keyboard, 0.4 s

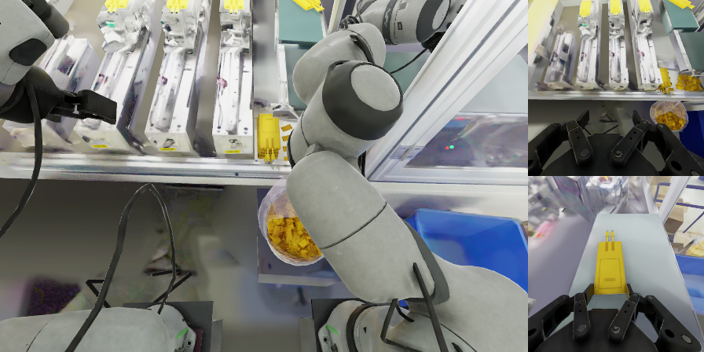R 549 498 659, 62 78 5, 6 1 -100, 69. L -296 338 295, -2 89 46, 100 3 -1, 88. Camera 719, 2 88 48, 100 -2 0

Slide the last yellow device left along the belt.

R> d4 w1 x14
